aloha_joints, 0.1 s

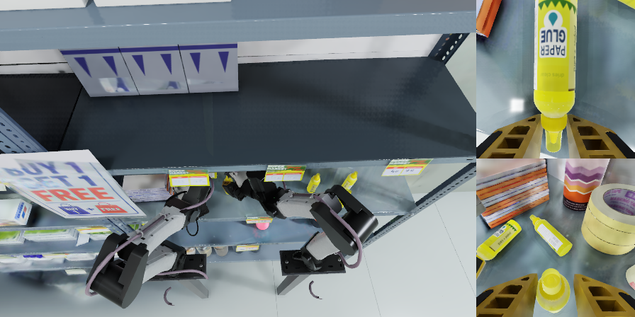R joints 41 83 26 29 -7 -5, 274 40 99, 57 68 -46, 77 -64 1, 31. L joints -28 62 21 -29 -14 -49, 200 174 19, 42 7 -91, 39 -91 11, 20. Camera -183 16 984, 52 -1 -85, -4 -100 -1
[-0.482, 1.087, 0.370, -0.500, -0.246, -0.863, 0.21, 0.719, 1.450, 0.459, 0.506, -0.130, -0.083, 0.33]

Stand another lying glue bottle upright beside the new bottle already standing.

[-0.505, 1.058, 0.434, -0.599, -0.276, -0.844, 0.07, 0.713, 1.316, 0.446, 0.397, -0.138, -0.084, 0.33]
